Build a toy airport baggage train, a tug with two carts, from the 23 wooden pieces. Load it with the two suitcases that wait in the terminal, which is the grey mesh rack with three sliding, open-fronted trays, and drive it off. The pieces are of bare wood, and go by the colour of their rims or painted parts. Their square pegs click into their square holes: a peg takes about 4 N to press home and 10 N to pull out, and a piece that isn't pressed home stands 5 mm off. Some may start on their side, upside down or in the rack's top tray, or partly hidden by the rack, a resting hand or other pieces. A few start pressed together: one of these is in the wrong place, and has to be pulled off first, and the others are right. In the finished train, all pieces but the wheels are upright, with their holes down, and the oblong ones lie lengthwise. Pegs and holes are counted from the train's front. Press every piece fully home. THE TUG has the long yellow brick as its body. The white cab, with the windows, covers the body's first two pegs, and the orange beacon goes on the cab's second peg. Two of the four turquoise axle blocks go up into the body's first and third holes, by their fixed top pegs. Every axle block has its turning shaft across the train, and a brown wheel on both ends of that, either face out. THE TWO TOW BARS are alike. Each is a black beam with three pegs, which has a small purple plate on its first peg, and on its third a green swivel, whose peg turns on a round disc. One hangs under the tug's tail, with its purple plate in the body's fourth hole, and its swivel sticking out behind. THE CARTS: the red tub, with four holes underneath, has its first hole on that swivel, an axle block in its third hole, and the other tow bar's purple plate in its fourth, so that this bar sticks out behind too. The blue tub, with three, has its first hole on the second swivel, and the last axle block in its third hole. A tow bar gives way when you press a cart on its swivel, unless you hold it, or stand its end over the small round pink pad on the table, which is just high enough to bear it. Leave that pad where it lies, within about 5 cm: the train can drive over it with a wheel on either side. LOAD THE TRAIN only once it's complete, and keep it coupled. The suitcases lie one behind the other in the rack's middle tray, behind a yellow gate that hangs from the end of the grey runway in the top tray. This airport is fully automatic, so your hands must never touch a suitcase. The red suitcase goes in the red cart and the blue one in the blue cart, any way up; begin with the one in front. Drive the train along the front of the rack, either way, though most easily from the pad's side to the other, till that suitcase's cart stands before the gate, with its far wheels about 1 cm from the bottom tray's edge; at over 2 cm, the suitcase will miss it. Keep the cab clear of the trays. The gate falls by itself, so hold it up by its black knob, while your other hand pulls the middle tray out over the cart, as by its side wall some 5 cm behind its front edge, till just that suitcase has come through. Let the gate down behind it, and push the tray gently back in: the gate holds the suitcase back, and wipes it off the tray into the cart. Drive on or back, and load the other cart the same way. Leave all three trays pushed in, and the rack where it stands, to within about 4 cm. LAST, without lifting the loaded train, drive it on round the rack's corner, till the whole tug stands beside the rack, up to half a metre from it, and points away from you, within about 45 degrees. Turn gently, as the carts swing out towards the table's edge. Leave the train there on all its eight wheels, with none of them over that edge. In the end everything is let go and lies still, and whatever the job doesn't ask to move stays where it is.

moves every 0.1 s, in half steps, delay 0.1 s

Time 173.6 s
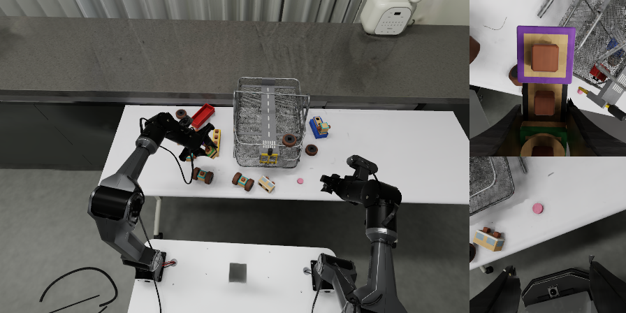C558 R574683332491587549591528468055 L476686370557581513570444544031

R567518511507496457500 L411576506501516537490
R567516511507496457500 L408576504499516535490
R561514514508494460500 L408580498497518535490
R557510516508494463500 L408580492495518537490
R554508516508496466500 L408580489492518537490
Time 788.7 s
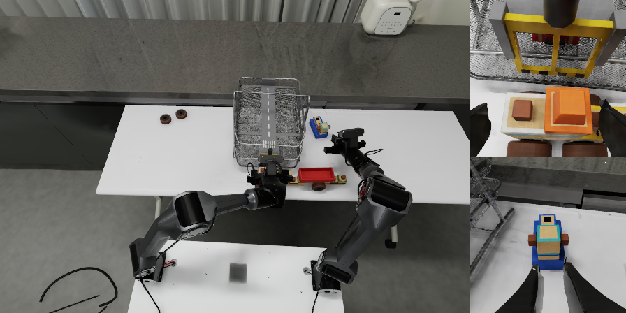C558 R597707401484540590598498518016 L527709362501570571600500499084

R496464504511498503500
R496464504511500503500
R496464504511500503500 L500502500500500500465
R496464504511498503500 L500502500500500500465
R496464504511498503500 L500500500500500500480
R496464504511500503500 L500500500500500500487
R496464504511500503500 L500502500500500500487
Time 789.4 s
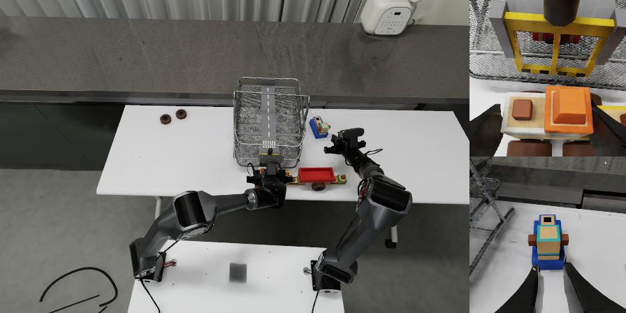C558 R597707401484540590598498518016 L527710362501570571600500499063

R496464504511498503500 L500500500500500500487
R496464504511498503500
R496464504511500503500
R496464504511500503500
R496464504511498503500
R496464504511498503500
R496464504511500503500
R496464504511500503500
R496464504511498503500
R496464504511498503500
R496464504511500503500
R496464504511500503500
R496464504511498503500
R496464504511498503500
R496464504511500503500
R496464504511500503500
R496464504511498503500
R496464504511498503500
R496464504511500503500
R496464504511498503500
R496464504511498503500
R496464504511500503500
R496464504511500503500
R496464504511498503500
R496464504511498503500
R496464504511500503500
R496464504511500503500 L489502497
R496464504511498503500 L479502496500498500490
R496464504511498503500 L462506494500496503490
R496464504511500503500 L450508491500494503490
R496464504511498503500 L443510493499494504490
R496464504511498503500 L442512494
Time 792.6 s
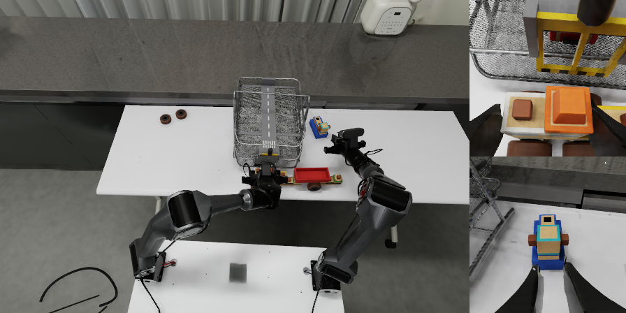C558 R597707401484540590598498518016 L521710362500570572600500500063

R496464504511500503500 L442514494
R496464504511500503500 L440516496
R496464504511498503500 L440516496496500504490
R496464504511498503500 L440518496496500504490
R497464506511500503500 L442520497497500506490
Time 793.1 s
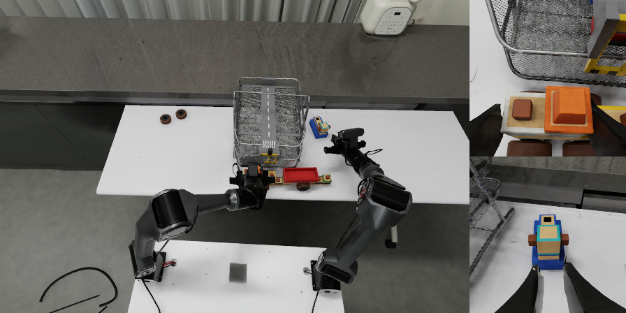C558 R597707401484540590598498518016 L510710362500570571600500500063

R496464504511500503500 L442522497497498506490
R496464504511498503500 L439522497496498507490
R496464504511498503500 L438524499496498507490
R496464504511500503500 L435526499496498507490
R496464504511500503500 L438526499496498507490
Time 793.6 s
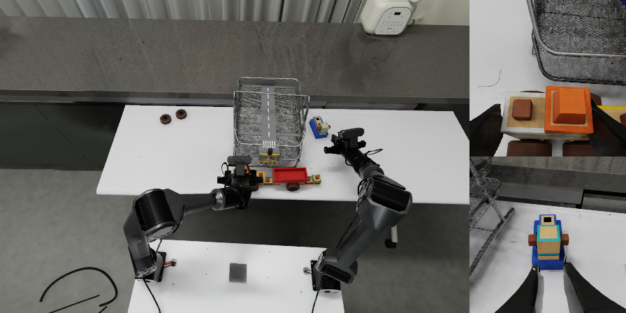C558 R597707401484540590598498518016 L500710362501570572600500499063

R496464504513498501500 L453526497496498507490
R496464504511498503500 L456528497493496507490
R496464504511500503500 L459528497493496507490
R496464504511500503500 L459528497493496507490
R496464504511498503500 L463528495495496509490
